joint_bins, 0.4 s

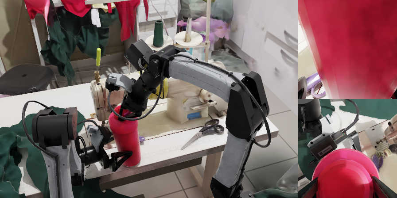R joints 30 87 85 -60 -19 -31, 288 1 228, 23 51 -83, 91 -41 0, 58. L joints -11 118 26 82 68 8, 294 12 78, 18 -98 -7, -98 -18 2, 98. Camera -459 171 888, 74 -25 -63, -32 -95 0

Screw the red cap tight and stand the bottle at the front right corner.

129 133 161 100 128 129 44 163 25 102 17 129 156 255
